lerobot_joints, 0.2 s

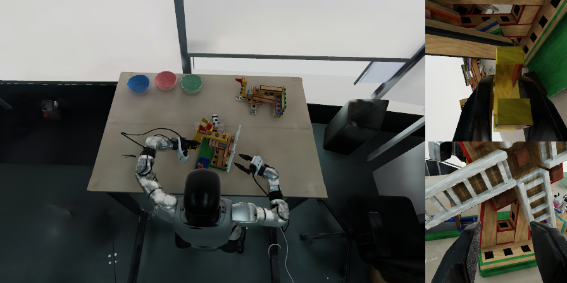R joints -10 -54 14 8 54 -15 60, 282 -141 122, 45 90 -3, 90 -44 2, 44. L joints -76 54 -66 48 26 -71 1, 343 57 135, 23 -90 -38, -13 36 -92, 20. Camera -180 -18 1139, 48 0 -88, 4 -100 2
{"right_j1.pos": -10.5, "right_j2.pos": -53.9, "right_j3.pos": 14.1, "right_j4.pos": 8.3, "right_j5.pos": 53.7, "right_j6.pos": -15.2, "right_j7.pos": 59.5, "right_grip.pos": 54, "left_j1.pos": -75.6, "left_j2.pos": 53.8, "left_j3.pos": -66.4, "left_j4.pos": 47.9, "left_j5.pos": 26.1, "left_j6.pos": -70.6, "left_j7.pos": 1.3, "left_grip.pos": 24}

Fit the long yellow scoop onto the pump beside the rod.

{"right_j1.pos": -15.2, "right_j2.pos": -50.1, "right_j3.pos": 17.2, "right_j4.pos": 14.2, "right_j5.pos": 51.6, "right_j6.pos": -16.3, "right_j7.pos": 64.4, "right_grip.pos": 56, "left_j1.pos": -73.3, "left_j2.pos": 51.8, "left_j3.pos": -66.3, "left_j4.pos": 50.0, "left_j5.pos": 22.2, "left_j6.pos": -70.4, "left_j7.pos": 3.0, "left_grip.pos": 0}
